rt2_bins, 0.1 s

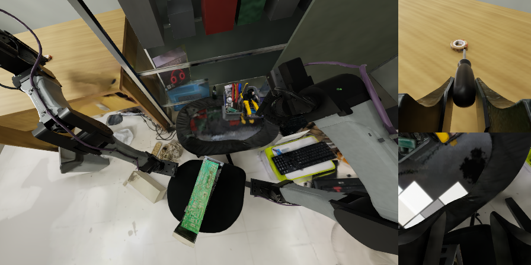R 279 -176 229, 50 -13 -86, -35 -93 -6, 51. L 318 794 419, 55 83 8, 83 -55 -1, 24. Camera 18 10 657, 32 16 -93, 20 -98 -10

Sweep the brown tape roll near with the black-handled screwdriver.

0 128 128 128 128 128 128 102 129 131 127 129 127 128 255
